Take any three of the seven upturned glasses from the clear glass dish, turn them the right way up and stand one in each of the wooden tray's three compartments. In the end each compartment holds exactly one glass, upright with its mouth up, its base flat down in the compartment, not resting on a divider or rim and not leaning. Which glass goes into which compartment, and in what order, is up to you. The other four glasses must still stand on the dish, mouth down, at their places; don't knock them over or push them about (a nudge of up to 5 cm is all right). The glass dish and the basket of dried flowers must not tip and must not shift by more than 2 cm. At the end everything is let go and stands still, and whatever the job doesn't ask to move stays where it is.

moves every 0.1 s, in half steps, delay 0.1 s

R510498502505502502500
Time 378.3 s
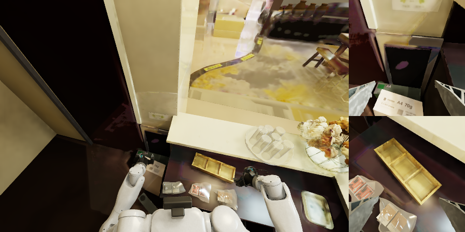C550 R603741330478584550591500542082e609686219 L450768378508556583600499491083e416756256

R518494506509504505500
R545488513519508509500
R564482518529512512500e486512482
R593478523539518516500e484526478
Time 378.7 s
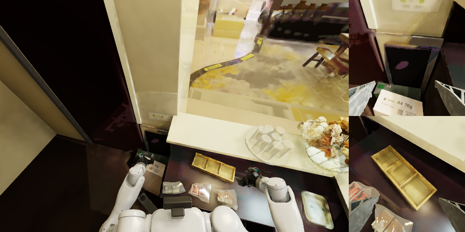C550 R608739332475577559592499539082e608689218 L450768378508556583600499491083e416756256

R611474526549522518500
R624470530555524518500
R627468533557524517500
R628468534559524516500
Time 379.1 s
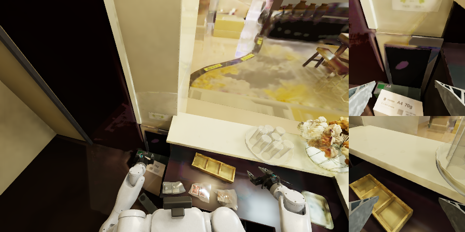C550 R630733338478547586597499526082e606697216 L450768378508556583600499491083e416756256

R626470535560522513500
R612472533554520509500
R598474530546516506500
R576478526538512503500
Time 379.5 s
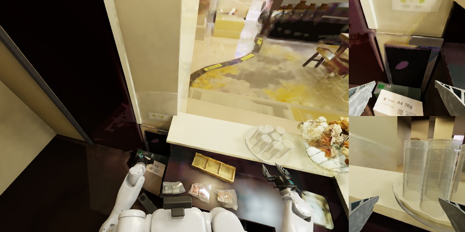C550 R654726344490507599599499510082e610711222 L450768378508556583600499491083e416756256

R563482521531512502500
R541486515520508502500
R525492509512504502500
R511494504506500499500
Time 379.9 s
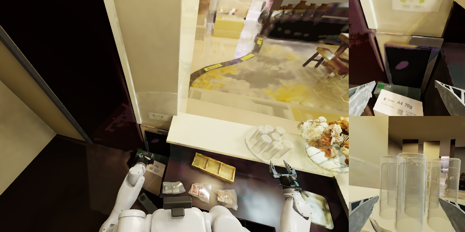C550 R665723348497488599600500503082e613718230 L450768378508556583600499491083e416756256

R503498503
hold
hold
hold
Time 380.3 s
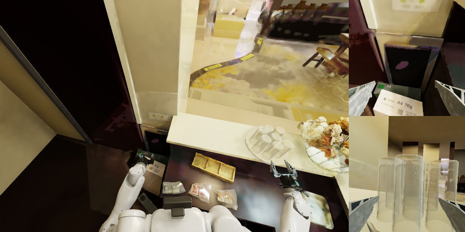C550 R666723348497486599600499503082e613719232 L450768378508556583600499491083e416756256

hold
R501504513500500500489
R500508526500500500489
R497510554500500500494
R495510576
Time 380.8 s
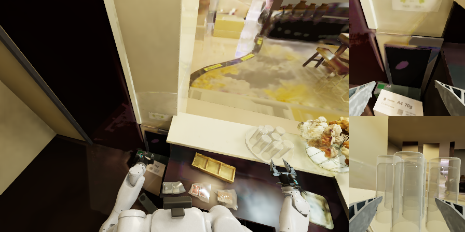C550 R666724352497486599600500503072e615719234 L450768378508556583600499491083e416756256

R494502577
R495496565
R497496545
R496498532
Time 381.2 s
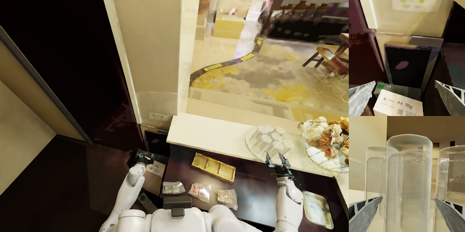C550 R666725365497486599600500503072e618718243 L450768378508556583600499491083e416756256

R500498515500500500460
R500498504500500500460
R502500499500500500460
R500500500500500500460
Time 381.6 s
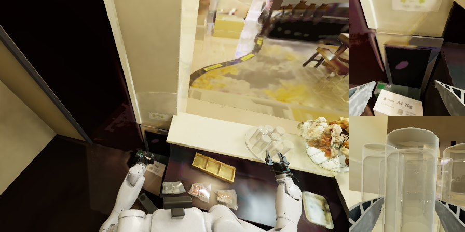C550 R665725368497486599600499503062e619717246 L450768378508556583600499491083e416756256

R501500502500502500460
hold
hold
hold
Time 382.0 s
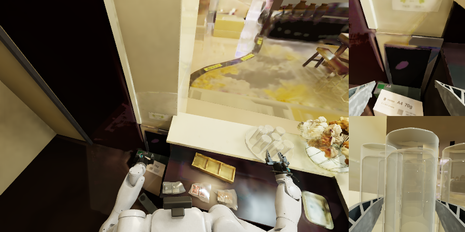C550 R666725368497486599600499503062e619717245 L450768378508556583600499491083e416756256

hold
R498488496
R499478494
R499460492505500496490
R495452489508500492490
R491444484510502487490
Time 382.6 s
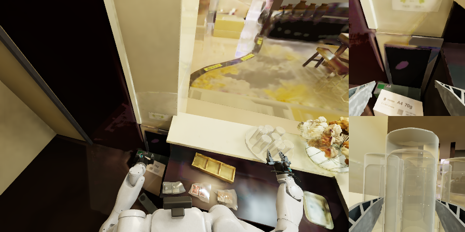C550 R665719366496485599600497503062e618717243 L450768378508556583600499491083e416756256

R488440481511504485490
R476438473512506473490
R464442467514508461490
R442466462510512448490
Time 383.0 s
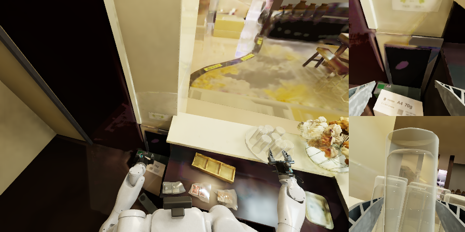C550 R660708362496478597597476498062e615717236 L450768378508556583600499491083e416756256

R427490457506516437490
R407520461499518426490
R440518476500512454490
R434524478498512455490
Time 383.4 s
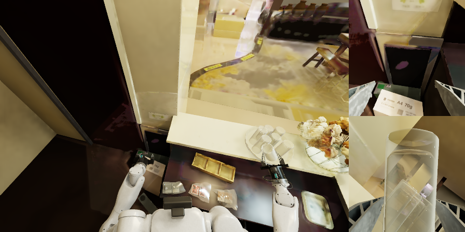C550 R644710355497479598576437489062e609718225 L450768378508556583600499491083e416756256

R454518485499512461490
R431532491497512453490
R453524496500512459490
R427532497499510452490
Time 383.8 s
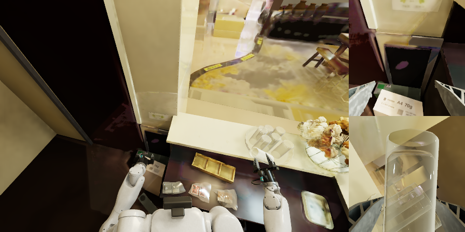C550 R634715354499482598552416485062e604719219 L450768378508556583600499491083e416756256

R453520496499512461490
R425534502496510454490
R408554509495520426490
R382568514491516423490
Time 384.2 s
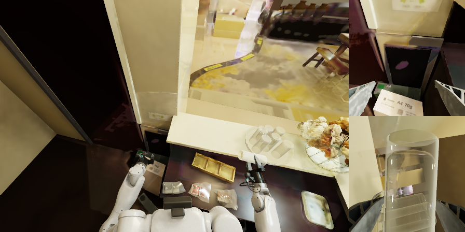C550 R621724354504486599512402486062e601721216 L450768378508556583600499491083e416756256

R383568515489516424490
R385570521486514426490
R380572525483512429490
R380572530483508429490
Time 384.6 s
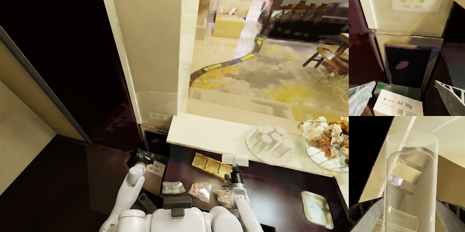C550 R598742358515494599448415502062e606721224 L450768378508556583600499491083e416756256

R375570534481506430490
R376568540480504428490
R377568544479506420490e455640582
R383564548481510419490e410670554
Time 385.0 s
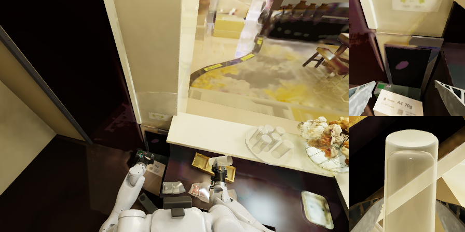C550 R580756362516502599419443515062e614725242 L450768378508556583600499491083e416756256

R387562551483514420490e388670554
R399546548487510438490e398630557
R421532538491506463490
R456518525495504478490
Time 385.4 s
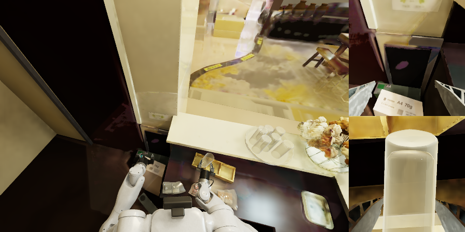C550 R560770370525506597403495526062e598751251 L450768378508556583600499491083e416756256

R472512516495502489490
R489502509
R495496504
R499496503
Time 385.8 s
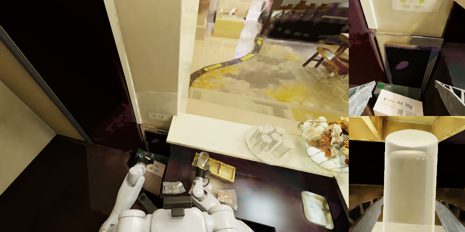C550 R557772371526507596404500527062e593755255 L450768378508556583600499491083e416756256

R498496501
R498496501
R499496503
hold
hold
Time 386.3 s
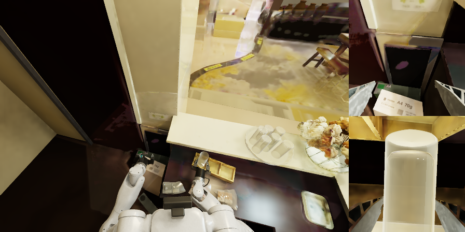C550 R557772372526507596404500527062e593755255 L450768378508556583600499491083e416756256

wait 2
R499504509
R502506519
R502524514
R503540507
